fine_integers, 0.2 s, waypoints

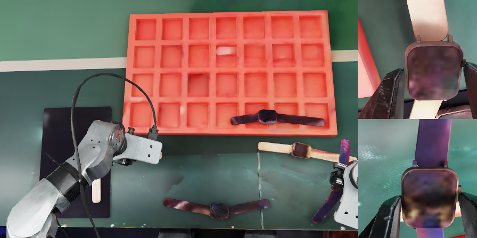R 198 -271 80, -4 -2 -100, 35 94 -3, 35. L 270 196 61, -3 -5 -100, -98 20 2, 35. Camera 158 9 845, 24 9 -97, 0 -100 -9
19794,-27126,8009,-5468,-30562,407,3521,27043,19570,6126,19543,-23851,346,3514

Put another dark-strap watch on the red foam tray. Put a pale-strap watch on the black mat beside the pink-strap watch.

20137,-26665,9785,-5655,-30578,114,0,27074,20206,6646,20680,-22757,516,0
